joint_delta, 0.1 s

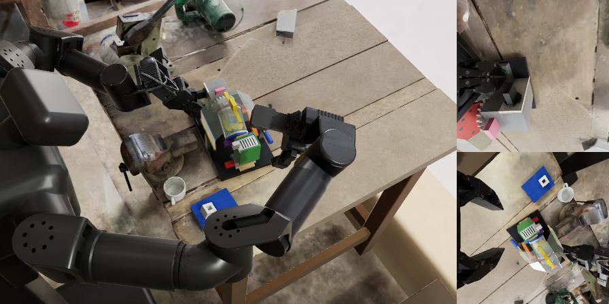R joints -102 -38 102 -65 -26 -29 73, 549 -115 208, -1 46 -89, 64 68 35, 79. L joints -37 53 -57 -128 136 -48 69, 479 183 48, 49 -13 -86, 83 -23 51, 0. Camera 103 -640 1211, 27 47 -84, 87 -49 0

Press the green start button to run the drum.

R500500500500500500500501 L500500499501501500502500
